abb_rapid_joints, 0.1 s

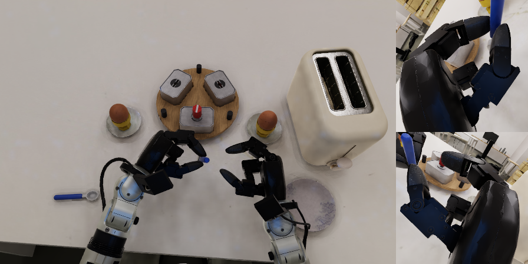R joints 13 -21 16 -12 8 -9 -7, 273 -52 117, 25 97 -3, 89 -22 41, 31, tips 4 66 131, 2 106 127, -40 44 61. L joints 1 10 -14 -7 12 -1 -13, 284 1 91, -6 -95 -31, -91 18 -37, 8, tips -1 -80 128, -1 -93 130, -41 -42 56. Camera 50 -8 677, 45 3 -89, 6 -100 0
T_ROB_R: MoveAbsJ [12.9,-20.5,16.2,-11.7,7.5,-9.3,-7.3], vmax, fine, tool0;
T_ROB_R: g_MoveTo 31.2;
T_ROB_R: Set_thumb [4.4,65.6,131.2];
T_ROB_R: Set_index [2.3,105.8,127.4];
T_ROB_R: Set_middle [-40.2,44.5,60.9];
T_ROB_L: MoveAbsJ [0.5,10.0,-14.2,-7.5,11.6,-0.5,-12.6], vmax, fine, tool0;
T_ROB_L: g_MoveTo 7.9;
T_ROB_L: Set_thumb [-0.6,-80.4,127.5];
T_ROB_L: Set_index [-0.7,-92.8,130.4];
T_ROB_L: Set_middle [-40.8,-41.8,55.8];

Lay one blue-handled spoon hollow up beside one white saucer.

T_ROB_R: MoveAbsJ [15.0,-17.2,17.6,-10.2,12.0,-12.7,-5.8], vmax, fine, tool0;
T_ROB_R: g_MoveTo 24.5;
T_ROB_R: Set_thumb [4.6,66.5,131.0];
T_ROB_R: Set_index [2.5,104.9,127.2];
T_ROB_L: g_MoveTo 0.0;
T_ROB_L: Set_thumb [-0.6,-80.2,127.6];
T_ROB_L: Set_index [-0.8,-93.1,130.5];
